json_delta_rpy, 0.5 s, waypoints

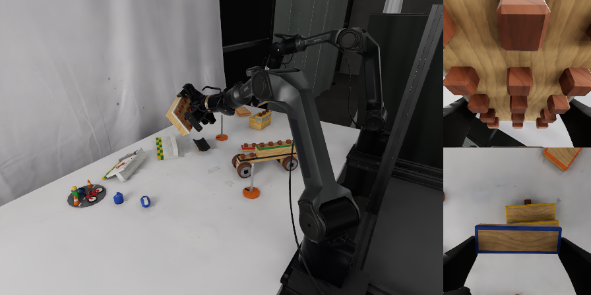R 437 -304 136, 26 -4 -96, -12 -99 1, 95. L 571 16 176, 92 -25 -29, 37 39 84, 95. Camera -47 715 497, 50 -73 -47, -83 -56 0

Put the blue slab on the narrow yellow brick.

{"right": {"position": {"x": -7.1, "y": -30.1, "z": -13.2}, "rotation": {"roll": 0.7, "pitch": 0.7, "yaw": 5.2}, "grip": 0.54}, "left": {"position": {"x": 0.1, "y": 0.1, "z": 0.0}, "rotation": {"roll": 0.0, "pitch": 0.1, "yaw": 0.1}, "grip": 0.55}}
